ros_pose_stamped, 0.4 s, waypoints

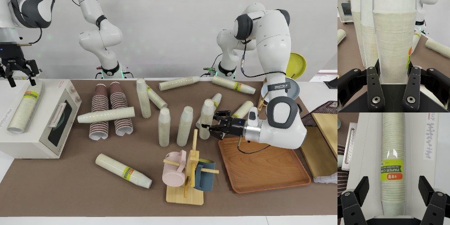R 453 -633 282, 49 5 -87, 10 -99 0, 76. L 569 145 175, -45 -82 -35, -89 45 8, 49. Camera 976 -44 797, -59 3 -81, 2 100 2
right_pose: {position: {x: 0.4528, y: -0.6325, z: 0.2816}, orientation: {x: -0.966, y: -0.049, z: -0.255, w: 0.011}}
right_gripper: {position: 0.0761}
left_pose: {position: {x: 0.5692, y: 0.1449, z: 0.1751}, orientation: {x: 0.451, y: -0.687, z: 0.268, w: 0.502}}
left_gripper: {position: 0.0489}

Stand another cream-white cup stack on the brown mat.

right_pose: {position: {x: 0.4527, y: -0.6326, z: 0.2815}, orientation: {x: -0.965, y: -0.049, z: -0.256, w: 0.011}}
right_gripper: {position: 0.0762}
left_pose: {position: {x: 0.5722, y: 0.1371, z: 0.1599}, orientation: {x: 0.403, y: -0.682, z: 0.309, w: 0.526}}
left_gripper: {position: 0.0088}
